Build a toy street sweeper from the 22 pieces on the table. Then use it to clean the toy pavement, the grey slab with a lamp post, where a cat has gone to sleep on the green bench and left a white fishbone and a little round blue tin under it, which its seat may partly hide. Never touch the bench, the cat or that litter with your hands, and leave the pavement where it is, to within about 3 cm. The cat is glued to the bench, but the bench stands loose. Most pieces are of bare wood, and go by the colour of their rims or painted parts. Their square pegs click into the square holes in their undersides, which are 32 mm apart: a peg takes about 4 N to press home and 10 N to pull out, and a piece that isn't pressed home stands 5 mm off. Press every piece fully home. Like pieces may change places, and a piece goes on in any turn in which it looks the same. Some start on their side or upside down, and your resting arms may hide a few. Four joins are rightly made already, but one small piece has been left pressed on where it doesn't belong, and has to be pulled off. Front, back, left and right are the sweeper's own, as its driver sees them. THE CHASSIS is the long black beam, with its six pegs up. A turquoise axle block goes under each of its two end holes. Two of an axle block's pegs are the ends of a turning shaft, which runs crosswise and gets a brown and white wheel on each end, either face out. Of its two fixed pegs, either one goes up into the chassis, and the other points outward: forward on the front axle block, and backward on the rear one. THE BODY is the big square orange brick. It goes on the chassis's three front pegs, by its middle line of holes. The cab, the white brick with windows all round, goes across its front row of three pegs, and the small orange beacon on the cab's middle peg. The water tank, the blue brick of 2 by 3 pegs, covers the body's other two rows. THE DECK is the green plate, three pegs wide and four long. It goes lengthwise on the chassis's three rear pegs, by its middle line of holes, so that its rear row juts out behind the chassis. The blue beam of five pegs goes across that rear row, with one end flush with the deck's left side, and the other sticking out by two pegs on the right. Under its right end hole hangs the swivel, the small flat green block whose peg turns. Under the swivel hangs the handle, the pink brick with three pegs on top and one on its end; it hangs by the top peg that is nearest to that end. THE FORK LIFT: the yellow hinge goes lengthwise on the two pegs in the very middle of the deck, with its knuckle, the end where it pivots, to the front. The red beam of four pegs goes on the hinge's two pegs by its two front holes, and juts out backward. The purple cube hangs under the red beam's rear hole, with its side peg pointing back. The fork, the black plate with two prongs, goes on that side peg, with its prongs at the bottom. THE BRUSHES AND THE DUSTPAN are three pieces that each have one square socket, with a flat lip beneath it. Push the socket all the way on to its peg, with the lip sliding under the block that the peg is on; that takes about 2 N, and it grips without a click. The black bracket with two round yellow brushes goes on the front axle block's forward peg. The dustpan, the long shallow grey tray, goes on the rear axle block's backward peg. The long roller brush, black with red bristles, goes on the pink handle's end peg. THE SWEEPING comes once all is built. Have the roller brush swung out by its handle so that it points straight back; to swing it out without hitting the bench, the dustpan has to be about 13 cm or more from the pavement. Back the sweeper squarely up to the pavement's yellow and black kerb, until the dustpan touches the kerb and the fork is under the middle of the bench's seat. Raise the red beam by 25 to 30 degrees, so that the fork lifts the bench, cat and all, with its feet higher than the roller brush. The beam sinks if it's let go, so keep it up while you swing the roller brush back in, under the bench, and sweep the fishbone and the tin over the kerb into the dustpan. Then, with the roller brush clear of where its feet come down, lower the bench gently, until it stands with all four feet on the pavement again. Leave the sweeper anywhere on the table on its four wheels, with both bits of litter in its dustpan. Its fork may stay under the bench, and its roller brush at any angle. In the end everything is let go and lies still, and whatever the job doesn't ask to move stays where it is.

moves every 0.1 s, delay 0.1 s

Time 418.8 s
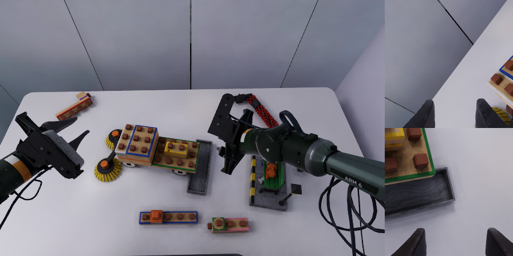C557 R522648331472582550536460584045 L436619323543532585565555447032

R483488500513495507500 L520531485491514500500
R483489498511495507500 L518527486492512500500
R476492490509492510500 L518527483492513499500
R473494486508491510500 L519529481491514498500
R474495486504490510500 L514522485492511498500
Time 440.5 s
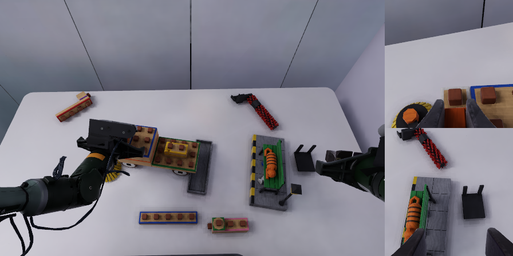C557 R574612301503574568600501493045 L452643335510543590599503487017

L500527487486501501490
L502526487486502503490
L501514493493501501490
L499501499500499499490
L499497500501499499490
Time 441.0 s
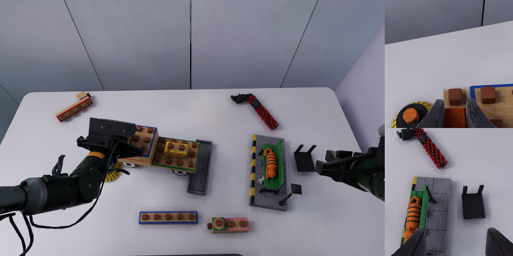C557 R574612301503574568600501493045 L452643335510544589599503487017

L499494501501499499490
L499494501
L500495501
L500495501
L500495501
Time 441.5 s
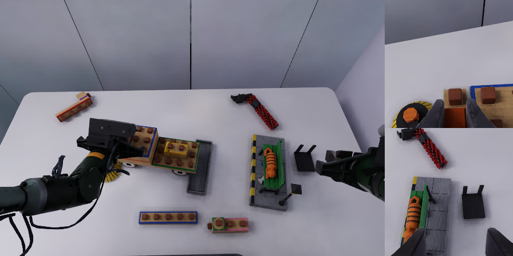C557 R574612301503574568600501493045 L452643335510544589599503487016

L500495501
L500495501
L500495501
L501495501
L501495501
L501496501
L501496502
